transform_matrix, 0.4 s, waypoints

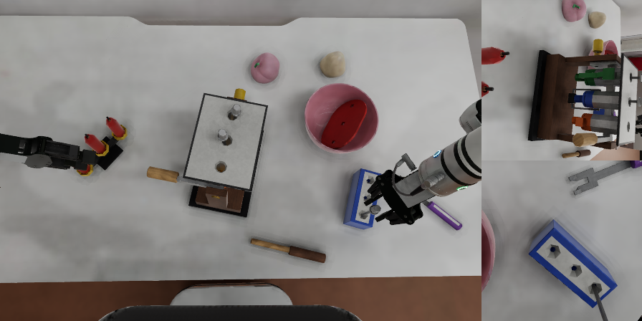R 247 -253 136, -17 26 -95, -86 -51 2, 26. L 305 226 229, -2 -84 -54, -1 -54 84, 39. Camera 149 3 782, 27 -3 -96, -1 -100 3
right matrix: 0.478 -0.862 -0.169 0.247 -0.823 -0.507 0.257 -0.253 -0.307 0.016 -0.952 0.136; gripper: 0.026
left matrix: 1.000 -0.011 -0.022 0.305 -0.024 -0.540 -0.841 0.226 -0.002 0.842 -0.540 0.229; gripper: 0.039

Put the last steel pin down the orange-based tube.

right matrix: 0.475 -0.862 -0.174 0.247 -0.823 -0.506 0.257 -0.253 -0.310 0.021 -0.951 0.134; gripper: 0.000
left matrix: 1.000 -0.010 -0.021 0.304 -0.023 -0.538 -0.842 0.225 -0.003 0.843 -0.538 0.228; gripper: 0.038
